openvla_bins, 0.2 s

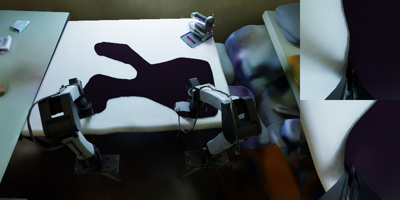R 225 83 965, 0 49 87, 4 -87 49, 8. L -337 80 969, 0 49 87, -42 -79 45, 8. Camera 908, 1 -48 -88

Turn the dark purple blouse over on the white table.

128 127 126 130 126 129 0 129 124 121 131 120 134 0
